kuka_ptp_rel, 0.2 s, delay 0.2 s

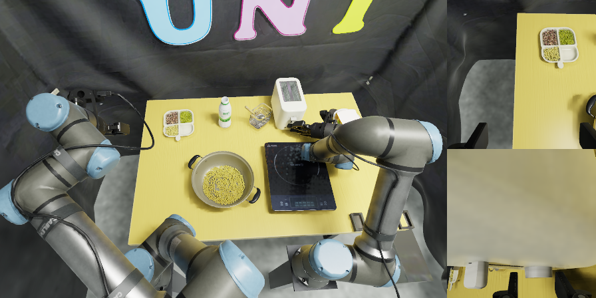R joints -100 -133 -114 13 144 23, 624 -337 51, 51 71 -49, 1 -57 -82, 40. L joints -45 -55 -110 -86 72 40, 376 372 414, 47 -1 -88, 2 -100 2, 88. Camera -107 42 1086, 52 -3 -86, -5 -100 0

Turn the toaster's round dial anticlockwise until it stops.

R: PTP_REL {A1 0.02, A2 0.00, A3 -0.08, A4 0.06, A5 -0.02, A6 0.03}
R: GRIP(35.6)
